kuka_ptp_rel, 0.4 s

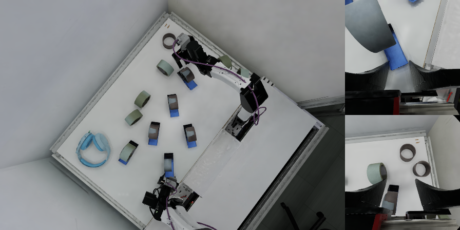R joints -8 105 76 -7 2 0, 503 -367 146, 79 -12 -60, -14 -99 2, 91. L joints 16 56 11 -42 55 88, 125 218 23, 25 -78 -57, -95 -30 -1, 59. Camera 292 -6 1184, 4 -6 -100, -78 -62 1

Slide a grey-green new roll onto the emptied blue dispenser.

R: PTP_REL {A1 4.43, A2 3.44, A3 4.67, A4 -7.65, A5 0.63, A6 0.77}
R: GRIP(86.4)
L: GRIP(29.6)
